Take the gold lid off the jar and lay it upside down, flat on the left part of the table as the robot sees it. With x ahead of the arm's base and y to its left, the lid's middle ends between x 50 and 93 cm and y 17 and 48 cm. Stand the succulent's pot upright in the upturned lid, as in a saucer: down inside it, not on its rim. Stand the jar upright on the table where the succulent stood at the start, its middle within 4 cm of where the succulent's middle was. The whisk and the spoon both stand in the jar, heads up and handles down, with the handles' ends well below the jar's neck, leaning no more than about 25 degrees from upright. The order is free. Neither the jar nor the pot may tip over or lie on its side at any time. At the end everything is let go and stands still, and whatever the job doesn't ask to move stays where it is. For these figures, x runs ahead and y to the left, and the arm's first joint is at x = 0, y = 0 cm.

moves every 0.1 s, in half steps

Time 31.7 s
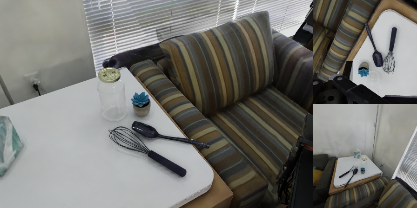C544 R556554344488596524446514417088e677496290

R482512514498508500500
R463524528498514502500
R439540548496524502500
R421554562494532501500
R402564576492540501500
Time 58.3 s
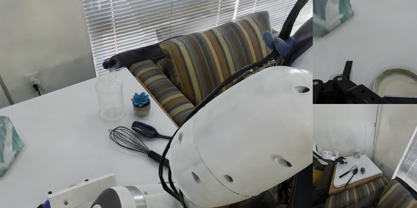C544 R442659342445539574583530547088e554545300

R558372544416552576500
R593396570412556577500
R618418587412558577500
R633436598414562578500
R640446601414566576500
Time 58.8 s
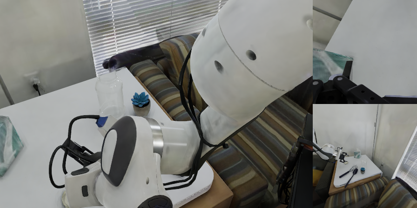C544 R455644358449550570560579487088e560522309

R637454599416568576500
R633458596416570576500
R629466598418572574500
R625476597418574574500
R618488599420578572500
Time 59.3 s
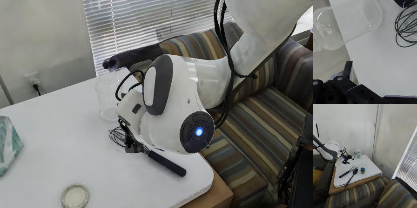C544 R477641380454562564500572430088e569509325

R613498596422580570500
R605506595425582569500
R599510593427582565500
R572516578436574558500
R548520563445564551500
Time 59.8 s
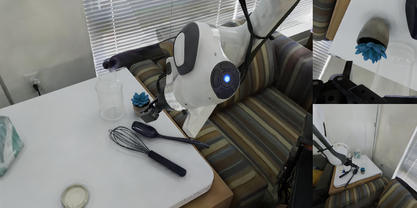C544 R497645402460572557437524426088e576506343

R512520537458548540500
R484524520469536531500
R472520503480520520500
R471518493489508513500e497520526
R477512490493502507500
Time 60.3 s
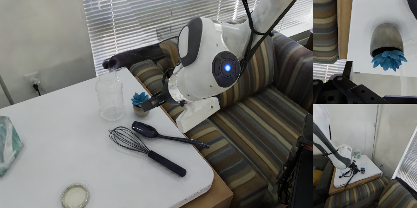C544 R498648406460574554421502438088e579508351

R483504492496498504500
R486500499
R486498499
R488500499
R494502497
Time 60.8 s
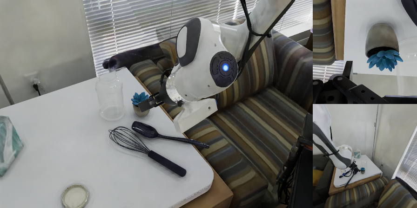C544 R496648406459574553421500439088e579509353

hold
hold
hold
hold
hold
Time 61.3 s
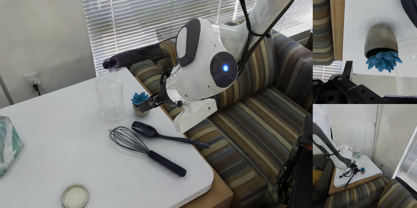C544 R496648406459574552422500438088e579509353

hold
R491514511
R482528522
R470550537
R463570548
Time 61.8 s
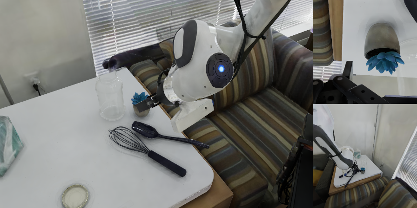C544 R494651409458574553422500438088e577513355

R458580552e474588556
R454582552e476594556
R459570544
R466558539
R473536523
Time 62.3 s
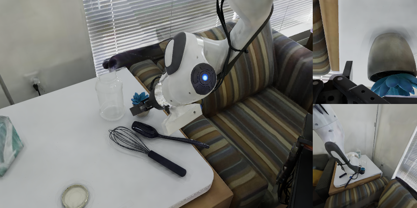C544 R489663417459574552421500438088e574525363

R479520512
R485506505
R490500501
R494500499
hold
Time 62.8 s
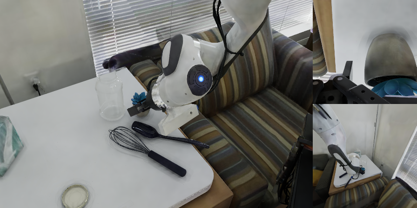C544 R487665418458574552422500438088e573528364

R498502500500500498460
R498504500500502500460
R500502500500502500460
R500502500500500500460
R500500502500500500460
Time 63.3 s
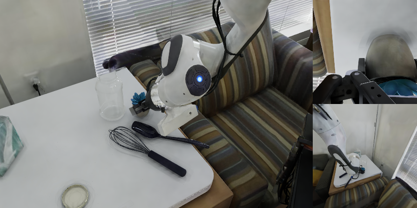C544 R486665418458575552422500438061e573529364

R500500502500500500460
R500500502500500500460
R500500502500500500460
R500478502
R502456502
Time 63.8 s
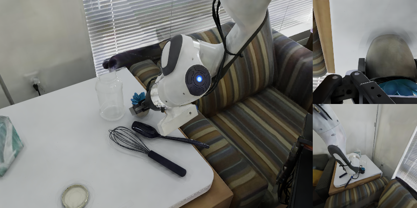C544 R486665418459575552422500438061e573528364

R500414498
R500376496
R491362471
R488366442
R472394399
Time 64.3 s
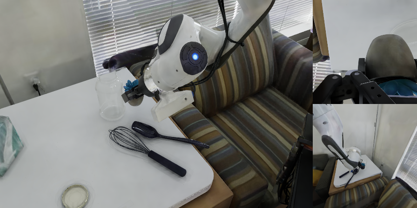C544 R480649415457575550422498437061e575520359

R462422365e502424420
R454448346506500497490e494444421
R452464344508500497490
R451474348508502497490
R451478352508502497490
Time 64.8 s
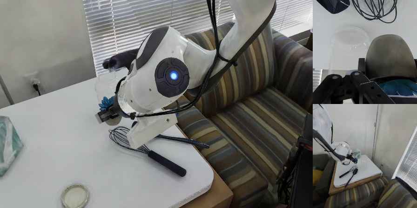C544 R466643385456575549423497436061e571514347

R448480358508502497490
R446484360508502497490
R442490361506502497490
R434496364506502499490
R432508376508500499490
